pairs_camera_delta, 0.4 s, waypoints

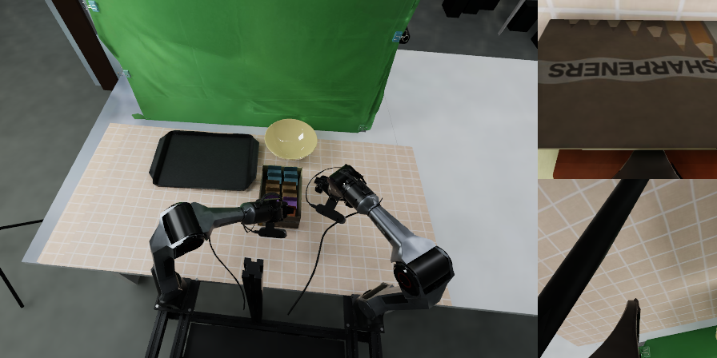R 211 50 911, 13 22 97, -88 -43 21, 73. L 8 104 1001, 0 8 100, -100 -9 1, 54. Camera 982, 2 -54 -84

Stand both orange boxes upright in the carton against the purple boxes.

R: position x=+0 y=+0 z=+0 grip=+1 | L: position x=-11 y=-31 z=-41 rotation rx=+1.3 ry=+0.3 rz=-3.0 grip=-1
